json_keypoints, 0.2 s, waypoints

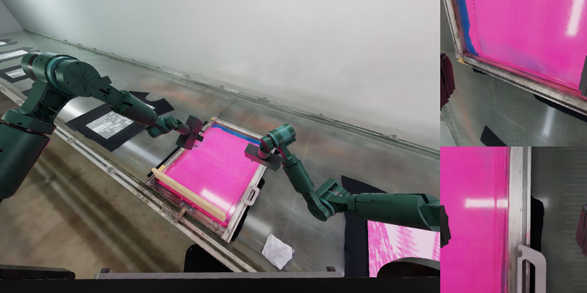R 495 -208 208, 37 -18 -91, -52 -85 -4, 80. L 640 116 241, 53 -19 -83, -71 43 -55, 80. Base. Camera 60 -3 833, 66 0 -75, 0 -100 0
{"right": {"points": [449.8, -185.5, 316.8, 521.0, -165.2, 210.0, 468.7, -250.1, 205.6]}, "left": {"points": [576.9, 138.6, 340.4, 604.7, 137.8, 213.5, 675.9, 94.9, 268.5]}, "base": [0.0, 0.0, 0.000]}

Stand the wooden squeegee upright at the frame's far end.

{"right": {"points": [450.1, -182.4, 318.8, 523.2, -160.6, 213.6, 472.5, -246.6, 208.0]}, "left": {"points": [576.7, 138.3, 340.3, 604.5, 137.7, 213.3, 675.8, 94.7, 268.4]}, "base": [0.1, -0.1, 0.000]}
